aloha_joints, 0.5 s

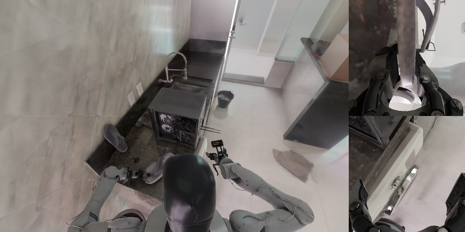R joints -36 -13 44 -135 -15 47 44, 461 -249 177, 82 11 -56, 13 -99 0, 120. L joints 66 -31 -63 -85 -40 -20 -74, 368 228 61, 5 -94 -34, -20 -34 92, 17. Camera -79 19 1103, 70 0 -71, -4 -100 -4
[1.153, -0.535, -1.099, -1.485, -0.691, -0.351, -1.300, 0.14, -0.625, -0.228, 0.762, -2.358, -0.254, 0.821, 0.765, 0.99]

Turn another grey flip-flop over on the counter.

[1.147, -0.567, -1.085, -1.441, -0.694, -0.370, -1.310, 0.00, -0.625, -0.228, 0.762, -2.358, -0.254, 0.821, 0.765, 1.00]
